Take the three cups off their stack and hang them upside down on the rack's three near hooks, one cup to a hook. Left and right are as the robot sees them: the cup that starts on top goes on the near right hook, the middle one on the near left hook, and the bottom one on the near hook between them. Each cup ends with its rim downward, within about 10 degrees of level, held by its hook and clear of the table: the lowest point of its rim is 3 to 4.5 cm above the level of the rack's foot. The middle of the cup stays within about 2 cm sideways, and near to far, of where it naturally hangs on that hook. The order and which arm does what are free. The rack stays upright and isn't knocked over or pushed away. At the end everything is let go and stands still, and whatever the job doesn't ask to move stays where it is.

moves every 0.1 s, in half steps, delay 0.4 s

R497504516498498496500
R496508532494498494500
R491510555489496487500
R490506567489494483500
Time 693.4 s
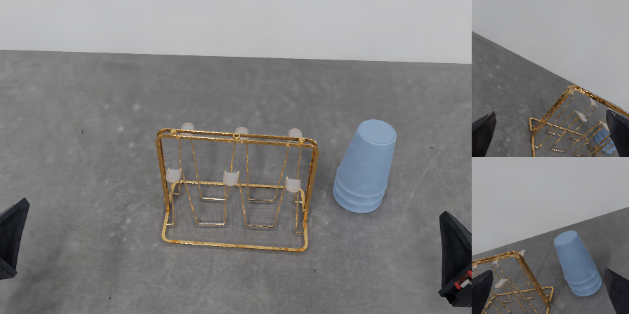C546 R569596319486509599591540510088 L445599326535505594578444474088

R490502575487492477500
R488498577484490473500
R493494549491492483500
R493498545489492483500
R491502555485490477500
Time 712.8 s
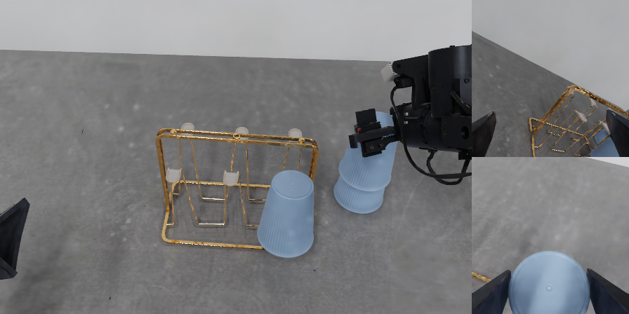C546 R559611378483563576597495525060 L445599326535505594578444474088

R436416474498504502490
R430440472
R434460476498506500490
R443476479496506500490
R441480479498506500490
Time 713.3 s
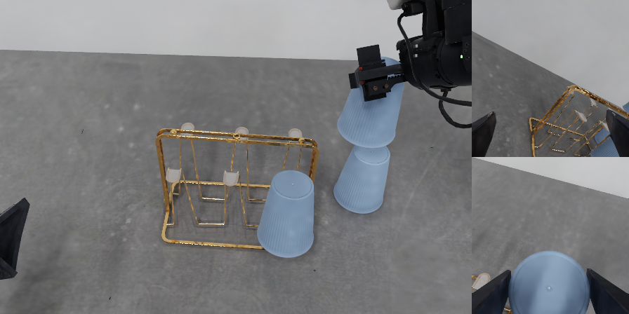C546 R550586376483562576597495526060 L445599326535505594578444474088

R437480480500506500490
R437484482500506500490
R437488482500506500490
R437490482500508500490
R435492480500506500490
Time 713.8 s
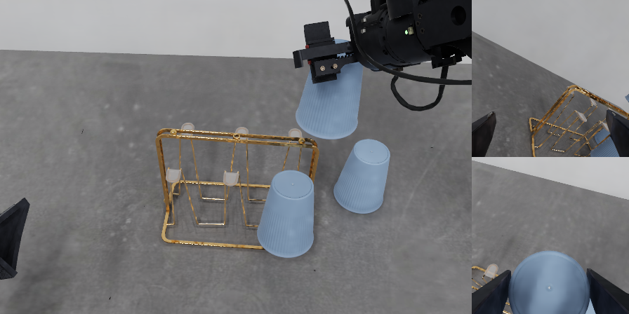C546 R533580370484563576597496524060 L445599326535505594578444474088

R435496480500506502490
R435498482502508502490
R437498482502508500490
R437498482502506500490
R437500482
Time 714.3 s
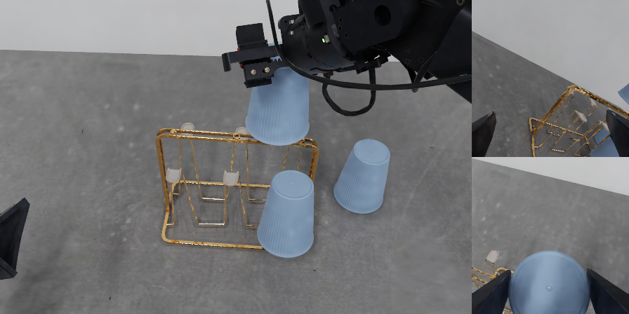C546 R517578365486564576597496522060 L445599326535505594578444474088

R437502482500506500490
R441504483
R451506487
R461504490
R469502492
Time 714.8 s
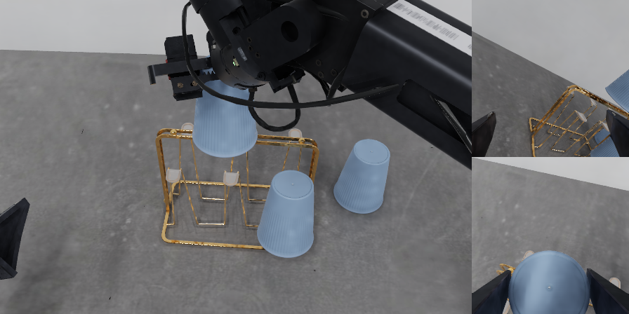C546 R499579360487564576598497520060 L445599326535505594578444474088

R480500493
R484502495
R486502497
R488502499
R490502499
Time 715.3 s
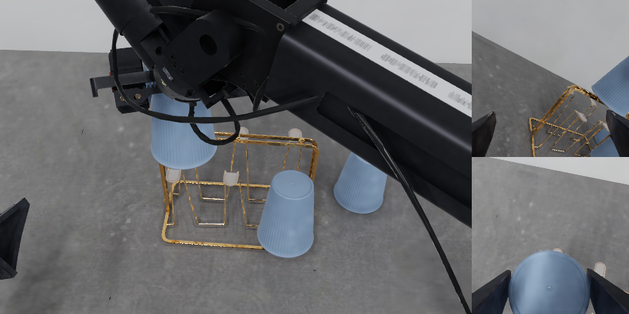C546 R489580357487564576598497519060 L445599326535505594578444474088

R490500499
R490500499
R492500498
hold
hold
